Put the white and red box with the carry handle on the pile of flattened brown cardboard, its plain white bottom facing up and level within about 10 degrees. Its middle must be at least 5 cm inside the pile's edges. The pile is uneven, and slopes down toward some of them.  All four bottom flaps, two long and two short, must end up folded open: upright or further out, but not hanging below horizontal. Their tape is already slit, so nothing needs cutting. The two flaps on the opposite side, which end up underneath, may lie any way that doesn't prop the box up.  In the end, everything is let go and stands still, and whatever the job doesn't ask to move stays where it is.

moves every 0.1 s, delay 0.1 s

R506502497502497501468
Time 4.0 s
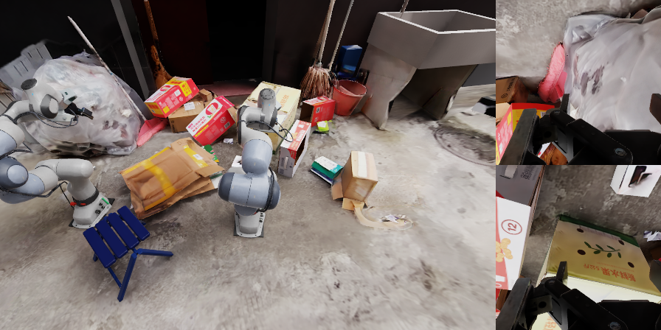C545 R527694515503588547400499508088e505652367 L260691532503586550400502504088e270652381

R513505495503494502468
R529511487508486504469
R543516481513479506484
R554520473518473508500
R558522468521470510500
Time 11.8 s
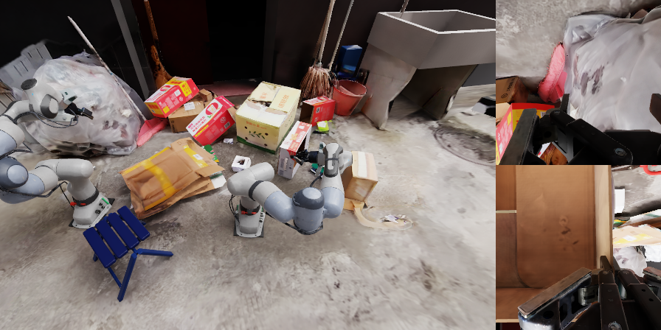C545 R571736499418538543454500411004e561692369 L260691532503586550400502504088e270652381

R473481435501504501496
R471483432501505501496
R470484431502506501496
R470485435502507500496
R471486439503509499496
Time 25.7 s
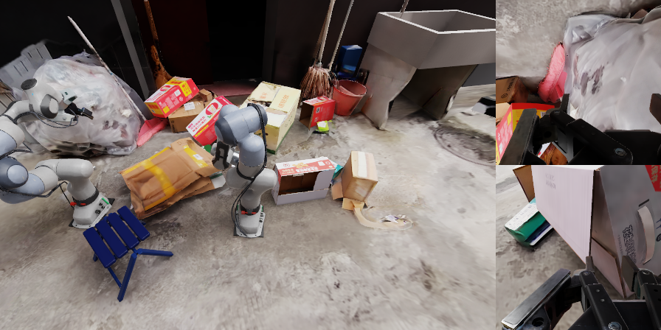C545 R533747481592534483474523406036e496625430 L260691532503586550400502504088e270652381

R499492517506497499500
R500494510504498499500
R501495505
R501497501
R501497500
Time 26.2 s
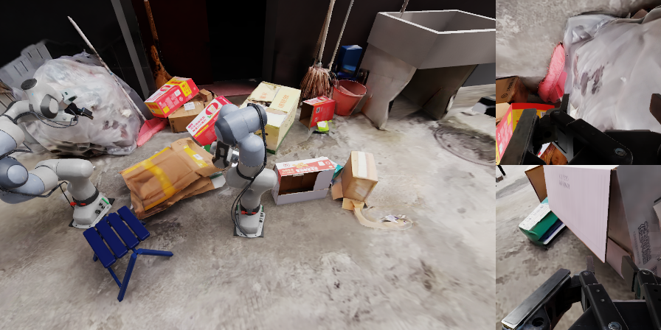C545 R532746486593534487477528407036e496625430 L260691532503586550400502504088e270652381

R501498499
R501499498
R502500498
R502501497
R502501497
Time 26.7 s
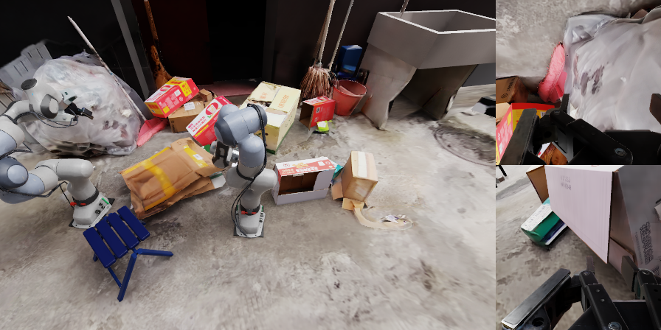C545 R532745486593534488477529407036e496625429 L260691532503586550400502504088e270652381

R501501498
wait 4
R503501499
R507503499
R517506498497500501500
R526509497496501502500
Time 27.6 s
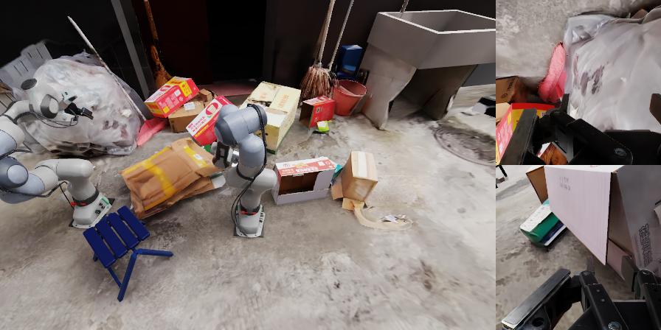C545 R533745486593534488478529407036e496625429 L260691532503586550400502504088e270652381

R534512496495501503500
R538513495494502503500
R535512494494502503500
R530511495495502503500
R519507500500502501500
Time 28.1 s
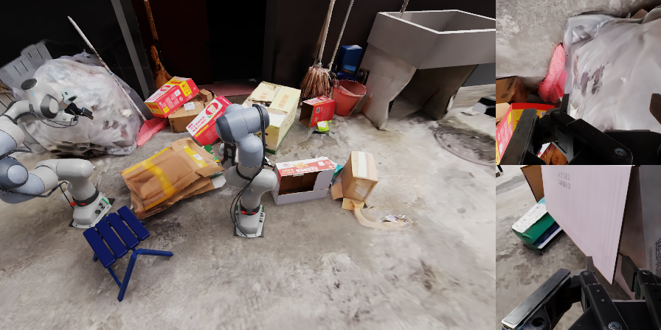C545 R546749484593535485476523406036e498625431 L260691532503586550400502504088e270652381

R511503504505502500500
R503496513517505496500
R499491521528507493500
R497483528538512493500
R495476533544515493500
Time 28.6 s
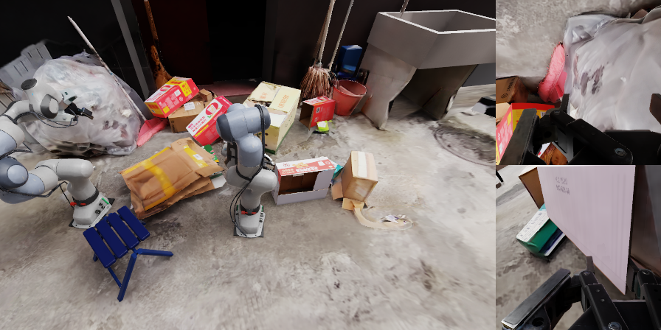C545 R549749487593534487474539412036e498625431 L260691532503586550400502504088e270652381

R495468534547518494500
R496463533548520495500
R497459527548522494500
R498457520548524493500
R497456511548525492500
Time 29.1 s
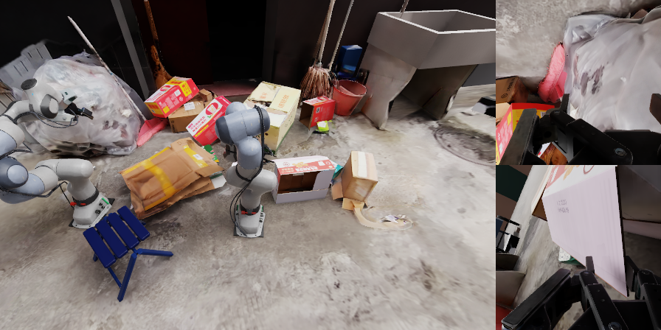C545 R547738499593535489464583456036e497625427 L260691532503586550400502504088e270652381

R496455506547526492500
R495453498548525493500
R495452493549523494500
R497451486549522497500
R499450479550521499500
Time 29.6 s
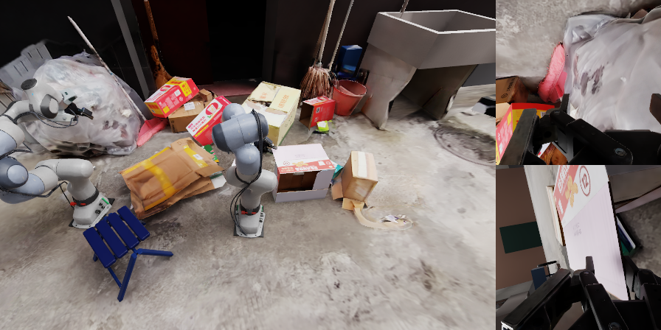C545 R547720501593534485471591529036e494628413 L260691532503586550400502504088e270652381

R501453472549521505500
R504458465548522510500
R509469462544523519500
R511478464540522526500
R515489470532522534500
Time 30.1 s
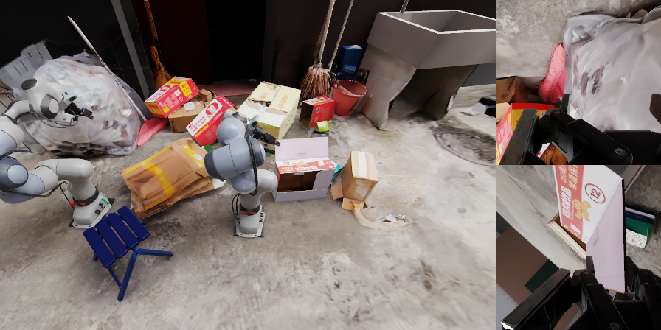C545 R549705492585550484478561576036e491637389 L260691532503586550400502504088e270652381

R518496476525521539500
R526503486516519541500
R534503495509517541500
R545504505502515537500
R553506513497513535500
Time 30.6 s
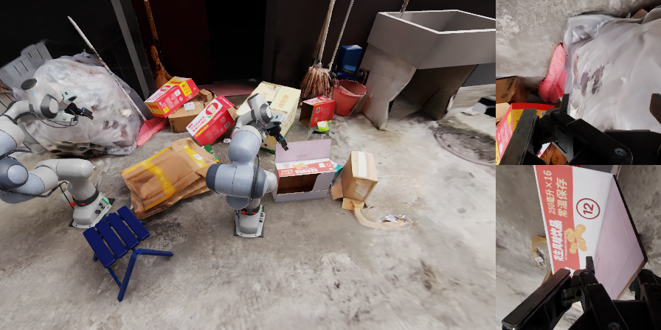C545 R561703482547588488478525594036e495644378 L260691532503586550400502504088e270652381

R558509520493512532500
R562511524490512531500
R557511524489511527500
R552509522489509523500
R536506517491507517500
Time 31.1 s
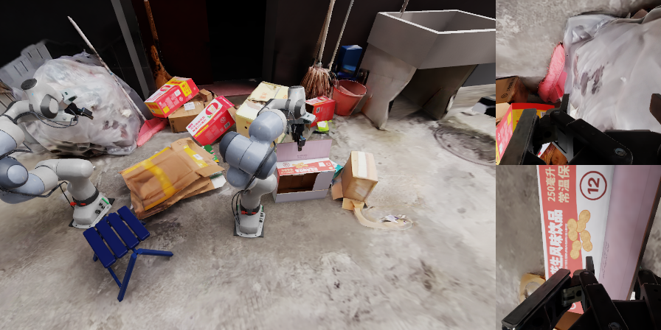C545 R578706485515597483478520595036e503632394 L260691532503586550400502504088e270652381

R522502512492506512500
R510499508494505507464
R504497505496504505464
R501497503497503505465
R500498502497503505481
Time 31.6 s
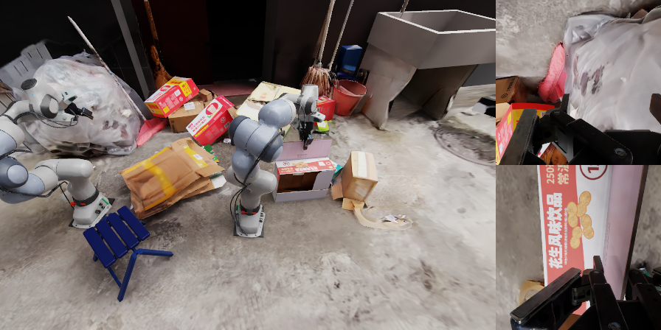C545 R586708488506597477479524595012e509627409 L260691532503586550400502504088e270652381

R500499502497503504495
R501500502497503504500
R501500502498503504500
R502500503498502503500
R502501502
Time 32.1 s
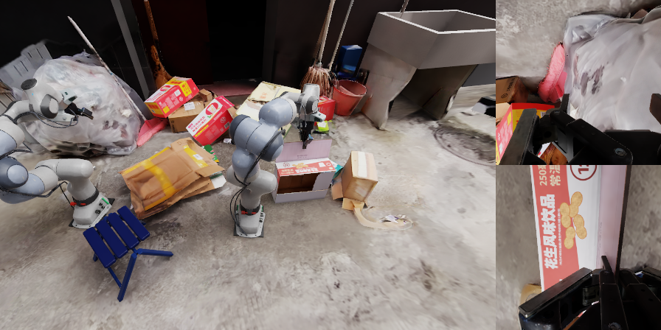C545 R585707488503597476480524595003e510627410 L260691532503586550400502504088e270652381

hold
hold
R499501498
R499501498
R499501498
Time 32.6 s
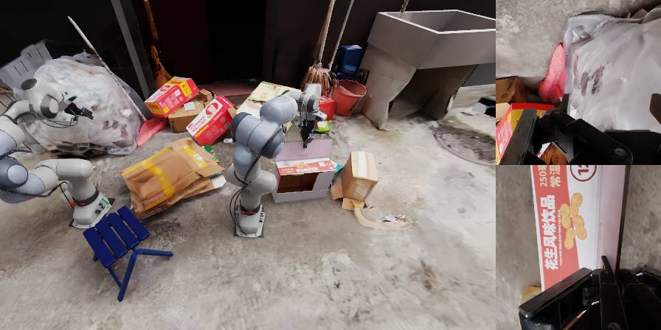C545 R586707489502597475481525595003e511626413 L260691532503586550400502504088e270652381

R499501498
R499501498
R499501498
R499501498
R499501498
R499501498
R499501498
R499501498
R499501498
R499501498
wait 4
R502500501
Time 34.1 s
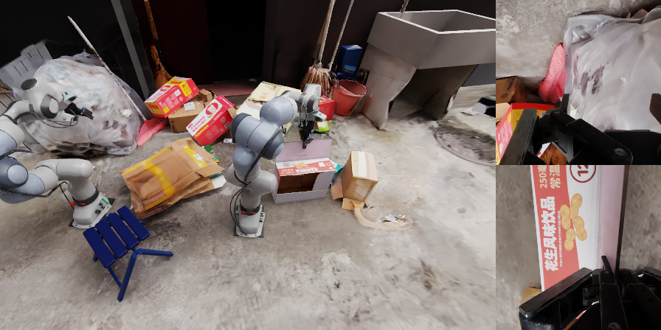C545 R585707488501597475480525595003e511626412 L260691532503586550400502504088e270652381

R503500501
R503500501
R503497498501500499498
R504494495503501499498
R505485486507501500498
R506477478511500500498
R506468471515500500498
R504461468518500500498
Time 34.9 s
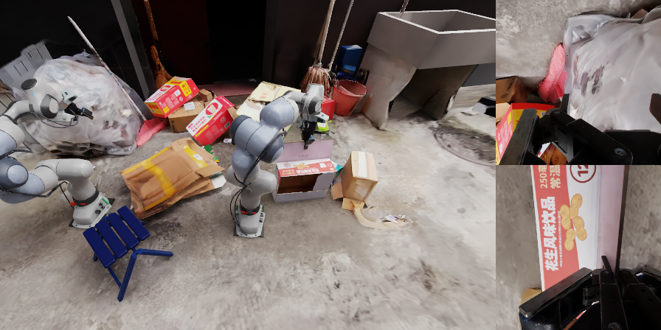C545 R587705484500598480481520596002e510628407 L260691532503586550400502504088e270652381

R501452473518500499498
R497445480516499500498
R494433493511499500498
R492423505507500501498
R486418520504500501498
